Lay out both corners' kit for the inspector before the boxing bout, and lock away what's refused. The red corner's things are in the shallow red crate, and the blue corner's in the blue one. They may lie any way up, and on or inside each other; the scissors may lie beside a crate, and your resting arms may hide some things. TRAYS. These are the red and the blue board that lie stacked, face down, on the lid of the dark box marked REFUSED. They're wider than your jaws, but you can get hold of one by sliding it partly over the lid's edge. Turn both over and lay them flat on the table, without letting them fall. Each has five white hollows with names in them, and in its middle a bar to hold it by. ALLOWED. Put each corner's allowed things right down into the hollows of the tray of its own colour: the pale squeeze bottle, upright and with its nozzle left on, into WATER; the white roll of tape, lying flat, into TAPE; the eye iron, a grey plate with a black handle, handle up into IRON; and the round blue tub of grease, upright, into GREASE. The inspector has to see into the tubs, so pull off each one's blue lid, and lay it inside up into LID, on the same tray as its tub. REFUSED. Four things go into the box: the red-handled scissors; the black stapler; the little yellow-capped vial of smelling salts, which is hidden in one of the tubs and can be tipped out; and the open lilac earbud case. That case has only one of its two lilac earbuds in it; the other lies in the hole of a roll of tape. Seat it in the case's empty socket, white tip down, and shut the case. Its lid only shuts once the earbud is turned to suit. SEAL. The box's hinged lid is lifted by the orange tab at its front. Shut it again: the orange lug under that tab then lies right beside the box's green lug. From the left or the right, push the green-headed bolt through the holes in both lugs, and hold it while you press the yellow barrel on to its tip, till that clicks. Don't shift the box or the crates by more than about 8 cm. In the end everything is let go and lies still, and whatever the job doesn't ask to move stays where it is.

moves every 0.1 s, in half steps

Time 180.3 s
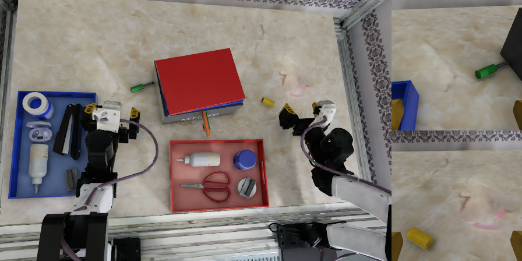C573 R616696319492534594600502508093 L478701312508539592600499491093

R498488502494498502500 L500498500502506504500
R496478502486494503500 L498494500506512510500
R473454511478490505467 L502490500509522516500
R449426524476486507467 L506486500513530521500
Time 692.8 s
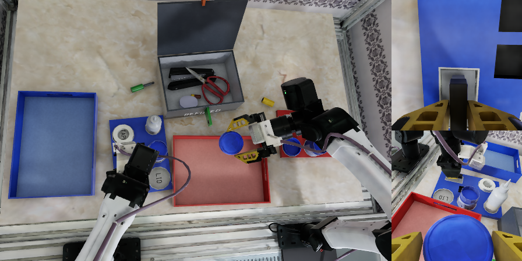C573 R552670281413544478469486594059 L488713265492597522599505516013

L500508500509500486490
L500506500504502492490
L500506500
L500506500
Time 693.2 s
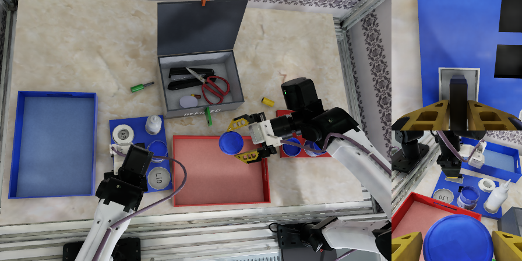C573 R552670281413544478469486594059 L488713265495597523599501516013

L500506500
L500506500
L500506500
L500506500
L500506500
L500506500
L500506500
L500506500
L500506500
L500506500
L490504502
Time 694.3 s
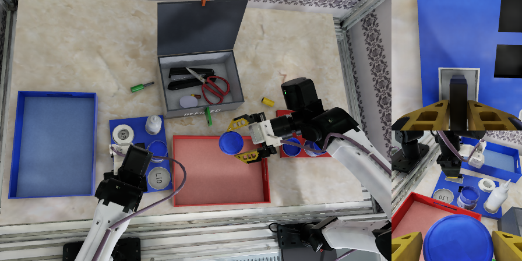C573 R552670281413544478469486594059 L488713265496597524599500516013

L480504505
L470504507
L464504506
L460506506500504506490
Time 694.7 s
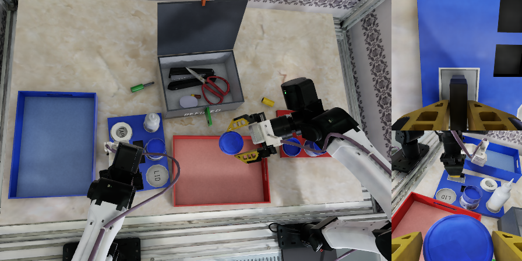C573 R552670281413544478469486594059 L486713267501597525599495516013

L460506508500504510490
L466506502499504512490
L468506503497504512490
L468506503495502512490
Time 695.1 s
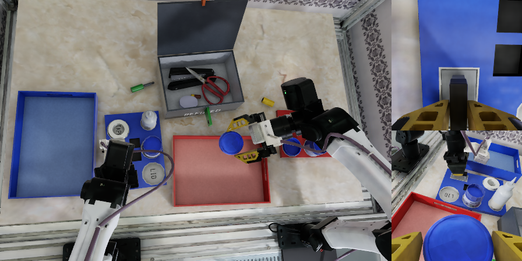C573 R552670281413544478469486594059 L483713268502596526599494514013

L468506505495502512490
L466506506495502512490
L462506508495502514490
L459506510497500516490
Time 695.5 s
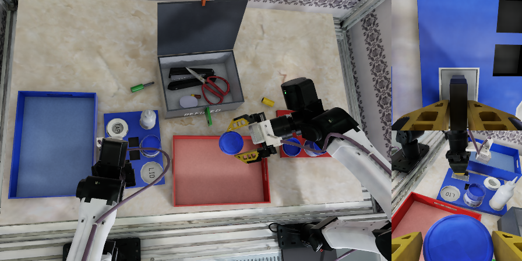C573 R552670281413544478469486594059 L482713269504597526599492513013

L462506508497500516490
L466506506497500516490
L468506505497498516490
L470506503497498516490
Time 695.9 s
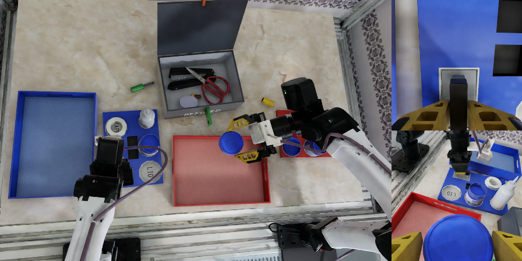C573 R552670281413544478469486594059 L481713270505596526599492512013

L470506501497498516490
L470506501497498516490
L472506501497498516490
L472506501497498516490
L472506501497498516490
L472506501497498516490
L472506501497498516490
L472506501497498516490
L472506501497498516490
L474506501497498516490
L474506501497498516490
L474506501497498516490
L480506501497498516490
L486506499497498516490
L492508500497498516490
